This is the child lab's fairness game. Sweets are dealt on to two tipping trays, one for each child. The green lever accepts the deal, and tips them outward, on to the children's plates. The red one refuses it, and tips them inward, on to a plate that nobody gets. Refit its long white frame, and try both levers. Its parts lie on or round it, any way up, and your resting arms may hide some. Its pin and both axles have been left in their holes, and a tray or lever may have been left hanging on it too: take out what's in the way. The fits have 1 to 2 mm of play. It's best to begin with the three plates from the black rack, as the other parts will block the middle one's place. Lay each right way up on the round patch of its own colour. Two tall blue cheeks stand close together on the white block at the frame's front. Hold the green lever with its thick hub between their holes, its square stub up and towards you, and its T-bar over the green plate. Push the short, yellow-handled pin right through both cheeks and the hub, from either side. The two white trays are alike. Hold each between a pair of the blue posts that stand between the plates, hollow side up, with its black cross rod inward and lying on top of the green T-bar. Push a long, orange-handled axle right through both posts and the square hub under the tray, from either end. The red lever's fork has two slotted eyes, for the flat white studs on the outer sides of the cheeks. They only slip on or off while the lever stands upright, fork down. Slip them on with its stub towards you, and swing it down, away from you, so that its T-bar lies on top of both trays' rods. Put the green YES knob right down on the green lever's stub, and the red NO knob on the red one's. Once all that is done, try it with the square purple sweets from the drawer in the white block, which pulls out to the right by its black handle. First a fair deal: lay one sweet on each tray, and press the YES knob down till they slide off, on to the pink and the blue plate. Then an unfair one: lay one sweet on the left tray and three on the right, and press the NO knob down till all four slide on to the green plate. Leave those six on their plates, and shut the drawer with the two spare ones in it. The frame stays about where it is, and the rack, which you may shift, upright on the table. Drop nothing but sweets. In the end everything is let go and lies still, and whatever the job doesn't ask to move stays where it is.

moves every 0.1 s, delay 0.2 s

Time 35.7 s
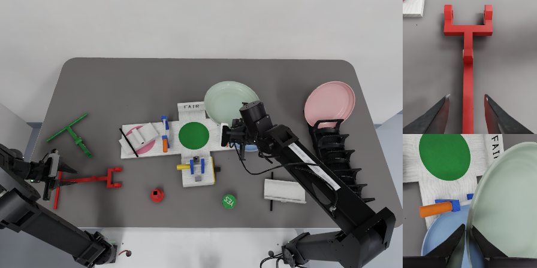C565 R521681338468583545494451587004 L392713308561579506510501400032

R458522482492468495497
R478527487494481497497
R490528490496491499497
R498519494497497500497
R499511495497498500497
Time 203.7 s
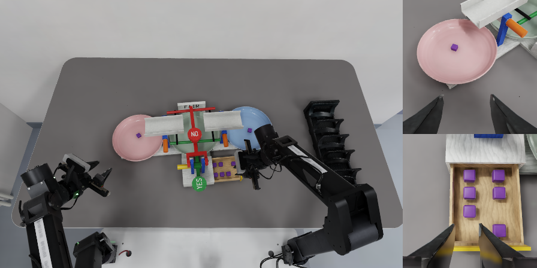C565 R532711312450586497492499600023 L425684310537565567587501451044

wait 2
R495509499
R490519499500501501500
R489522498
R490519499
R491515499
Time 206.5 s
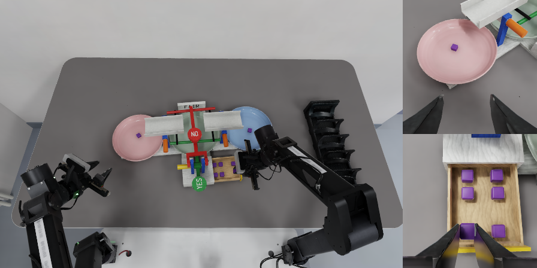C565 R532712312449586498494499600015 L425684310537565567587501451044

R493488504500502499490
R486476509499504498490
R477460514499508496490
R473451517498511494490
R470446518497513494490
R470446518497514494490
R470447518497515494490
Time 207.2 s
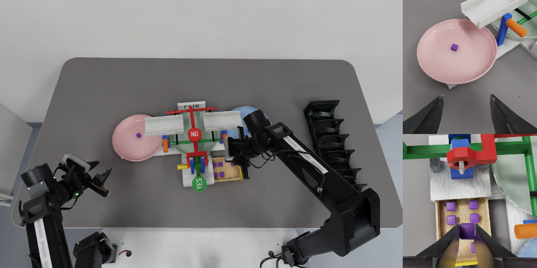C565 R520691320452588503503498600015 L425684310537565567587501451044

R469448519497516495490
R463461524498519496490
R456472529498521497490
R450500533499523498490
R450522535499525500490
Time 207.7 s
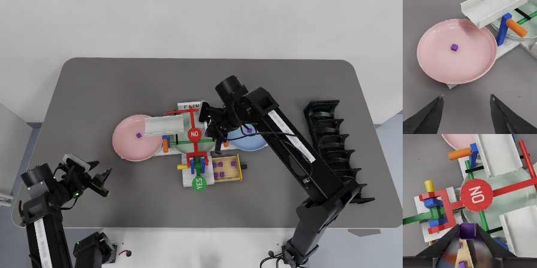C565 R500667332457589514526498597015 L425684310537565567587501451044

R451539536500524501490
R452543538502523504490
R455542535503521505490
R458539533504519506490
R473535523503513504490
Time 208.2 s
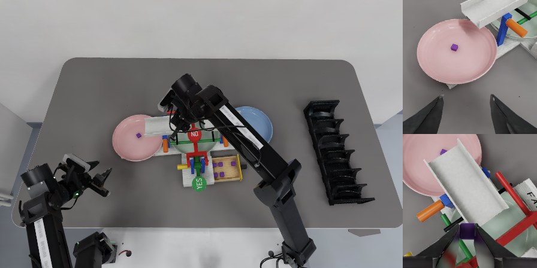C565 R478682346461588526555500583015 L425684310537565567587501451044

R486533515503508502490
R495526510502504501490
R497520508503503500490
R498508507503502501514
R499502506503502500513
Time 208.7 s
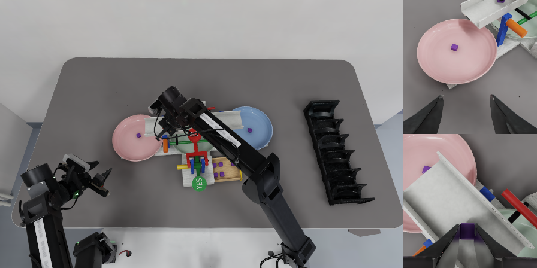C565 R471697351461587530563501578015 L425684310537565567587501451044

R500501504502502500510
R501501504
R500501504
R500502505
R500502503
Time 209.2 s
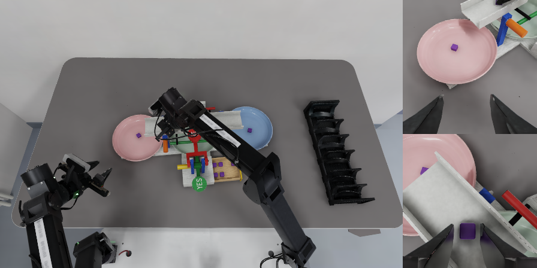C565 R471697352461586531563501577026 L425684310537565567587501451044

R500502502
R500503501
R500502500
hold
R500502500
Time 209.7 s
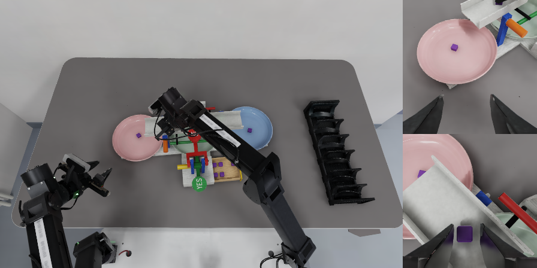C565 R471697352461586533564500577026 L425684310537565567587501451044

hold
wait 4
R501487499
R502474499
R516462491501496497500
R530460483501492493500
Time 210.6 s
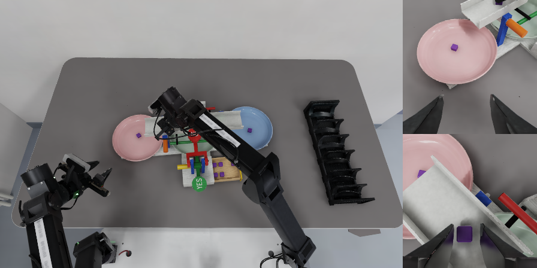C565 R470693353461586533564500577026 L425684310537565567587501451044

R545456477502489490500
R552452475503487489500
R557459472502484488500
R560468469501483487500
R562494467500481487500
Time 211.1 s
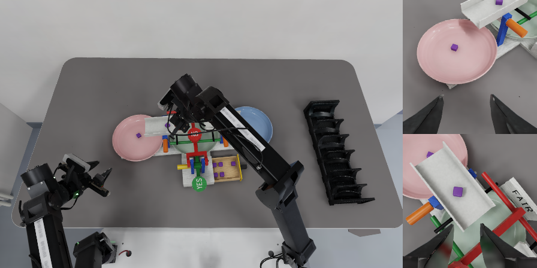C565 R489672343467589531551489585026 L425684310537565567587501451044

R561513467500481488500
R551535474501482492500
R541546480502484494500
R535553483502485496500
R534553484502486497500
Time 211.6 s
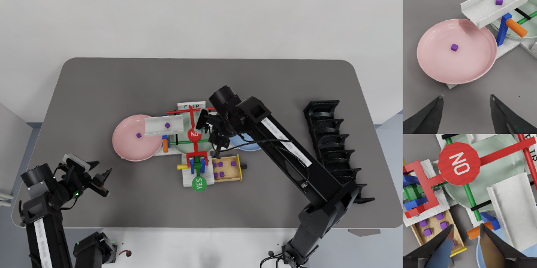C565 R517682329478595521525484595026 L425684310537565567587501451044

R532551485501487498500
R530549485501487498500
R522536489501489500500
R515524492501492501500
R504508497502495502500
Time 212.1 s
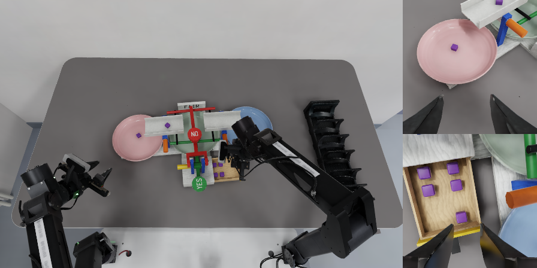C565 R533708320482597516507485599026 L425684310537565567587501451044

R500501498501497502500
R498497498
R499497497
R499498497
R499498497
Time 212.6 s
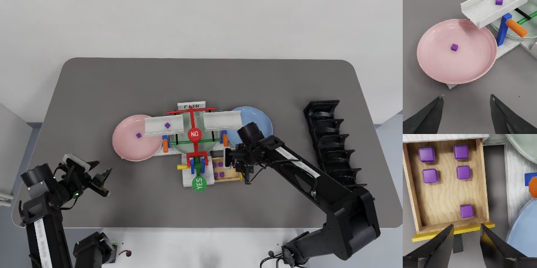C565 R535710320481597517504483598026 L425684310537565567587501451044

R499499497
R500499498
hold
hold
hold
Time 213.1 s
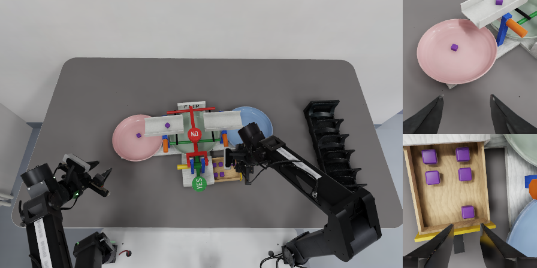C565 R534710320479596517503483599026 L425684310537565567587501451044

hold
R498511502500497500500
R497521504501495499500
R496524505501495499500
R495519506502497500500
R494515506
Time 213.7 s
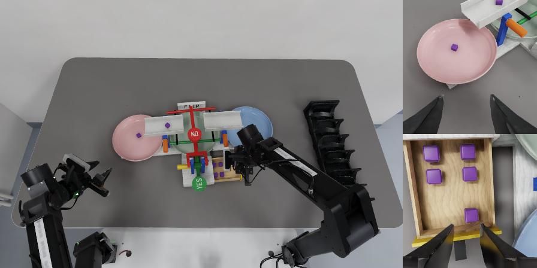C565 R534716320479597515499484599026 L425684310537565567587501451044

R494514505
R496509503501500500474
R499505502500500500474
R500502502500500499486
R500502501500500499486
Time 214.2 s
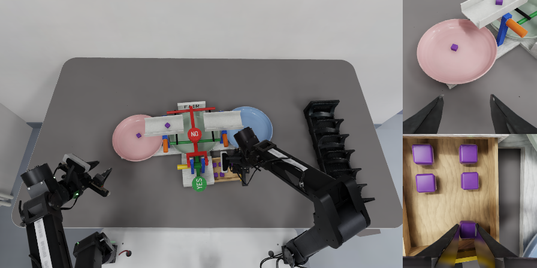C565 R532720321478596516498483598016 L425684310537565567587501451044

R500502501500500499486
R503491500
R505480498
R506474497
R506472498
R504483498
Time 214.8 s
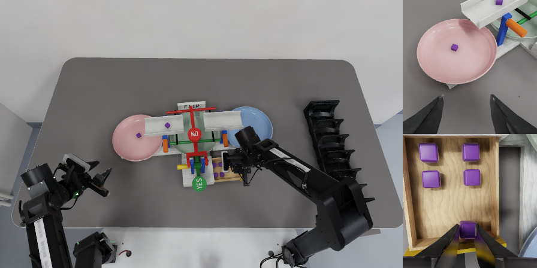C565 R533715320479596516497483599016 L425684310537565567587501451044

R502492500
R500497501
R500497502
R500497502
R500497502
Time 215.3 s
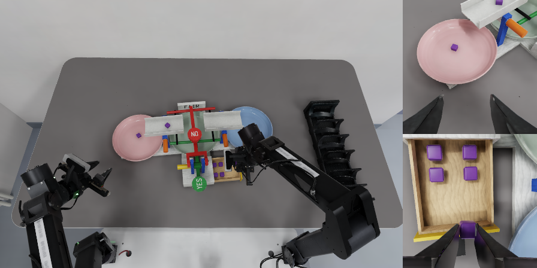C565 R534712319479597515497484599016 L425684310537565567587501451044

R500498501
R500498501
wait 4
R500487500
R500474501
R495457507499502501490
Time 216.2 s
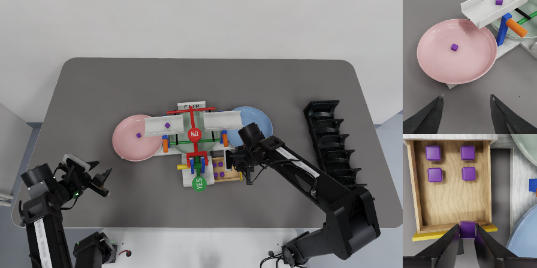C565 R534710320479596516497483599016 L425684310537565567587501451044

R492448511498503502490
R481462528494505504490
R471482541490507506490
R466497550488509507490
R464497550489509508490
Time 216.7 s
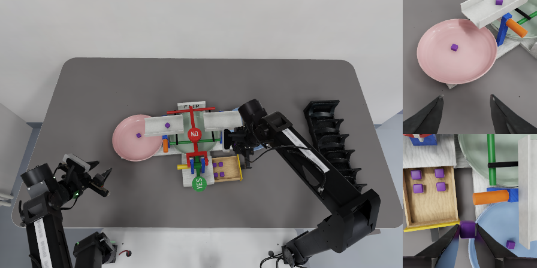C565 R527691333475596515503485599015 L425684310537565567587501451044

R467497545490509507490
R471499539490508506490
R484513519492505503490
R495529501494502501490
R499528497496501501490
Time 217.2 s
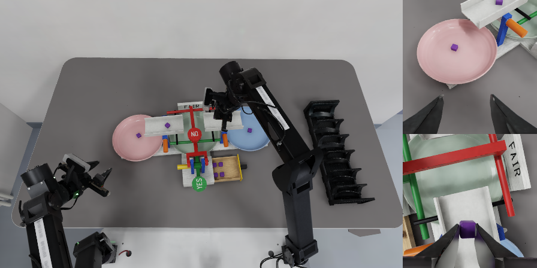C565 R514689356467594510516496599015 L425684310537565567587501451044

R497520502
R497509502500501502514
R497504501500500501512
R497502499500500501509
R497502499
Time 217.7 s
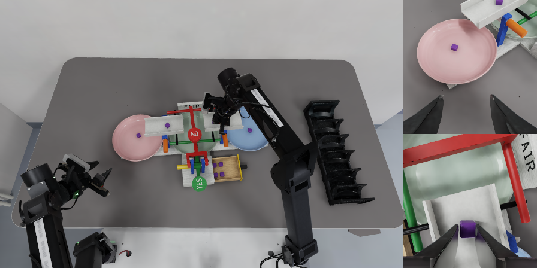C565 R514697355467594507517499599021 L425684310537565567587501451044

R497502499
R497503498
R498503498
R499502499
hold
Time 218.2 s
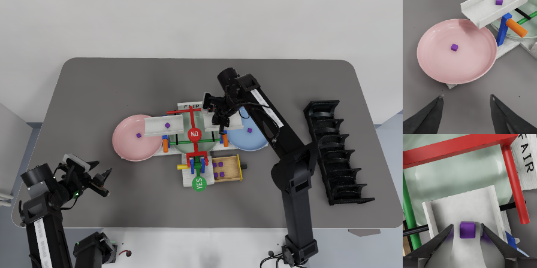C565 R514697354467594507517499599026 L425684310537565567587501451044

hold
R500488500
R500475500
R507479482501498505500
R515494463502496509500
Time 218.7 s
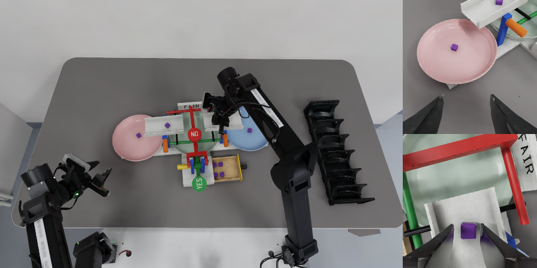C565 R513692355466594508517497599026 L425684310537565567587501451044

R521501450507494514500
R521500448512492518500
R520506446514491519500
R520511447514490519500
R513530466511493513500
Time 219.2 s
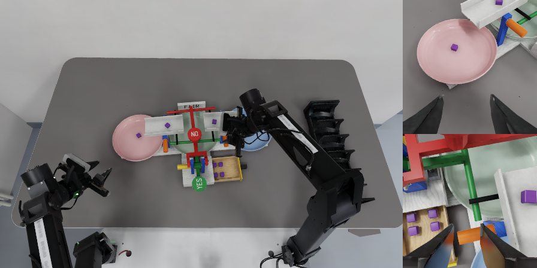C565 R523694329447584510510494599026 L425684310537565567587501451044

R506545484509495508500
R501542497506497503500
R500530502505499502500
R499512505504499502500
R500505503
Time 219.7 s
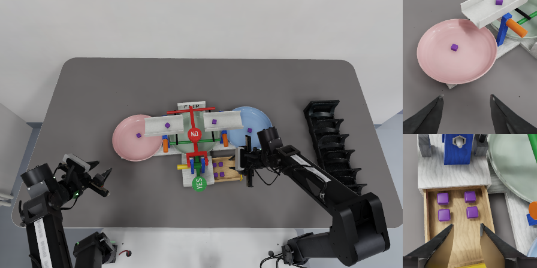C565 R527710318437576514505485599026 L425684310537565567587501451044

R500499502
hold
hold
hold
hold
hold
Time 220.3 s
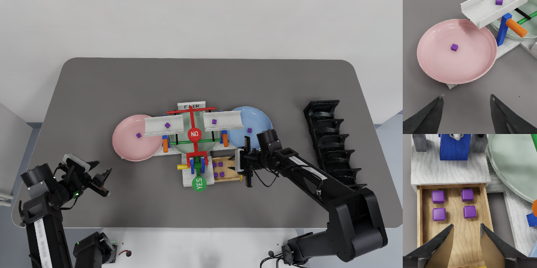C565 R527712319436575515505484599026 L425684310537565567587501451044

R493508502500502500500
R487516504500503500500
R486519505500504500500
R489515506500503500500
R490512505
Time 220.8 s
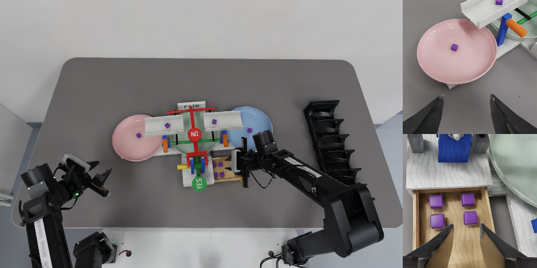C565 R523716319435575516506484599026 L425684310537565567587501451044

R491512504
R495507503501502499474
R499504502500502499474
R501502501500501499486
R501501501500501499486
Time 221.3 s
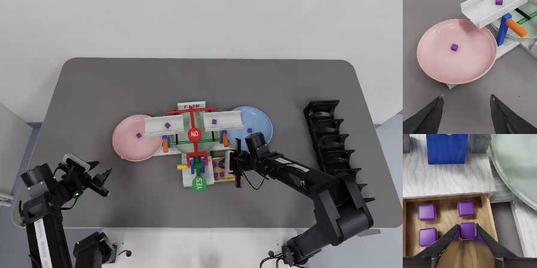C565 R520720321435574517507484598015 L425684310537565567587501451044

R501501501500501499486
R508493499
R515485497
R518480495
R516481494
R509488495
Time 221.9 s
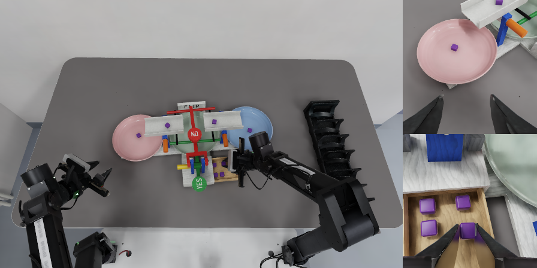C565 R524716320436575519509483598015 L425684310537565567587501451044

R502494498
R499497499
R499497500
R499497500
R499497500
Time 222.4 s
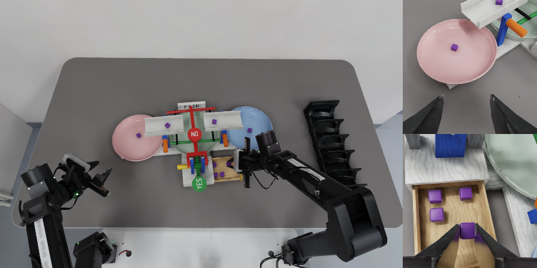C565 R526713319437575517508484598015 L425684310537565567587501451044

R499497501
R499498501
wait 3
R500487500
R500475501
R499457506500499500490
